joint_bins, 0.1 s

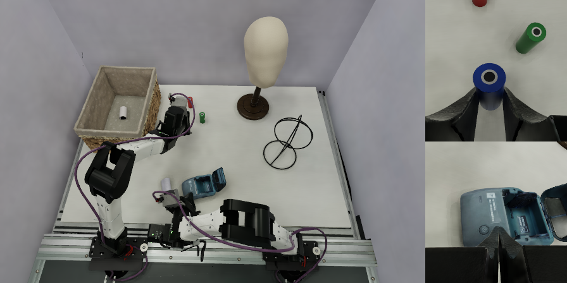R joints 86 124 76 -35 79 56, 184 60 57, 98 -3 -20, 6 -89 45, 0. L joints -26 114 70 12 -12 -14, 493 99 73, 84 -17 -52, -14 -99 10, 26. Camera -134 -28 991, 51 1 -86, 2 -100 0

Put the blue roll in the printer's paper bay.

128 128 128 128 129 129 0 125 124 130 112 129 120 27
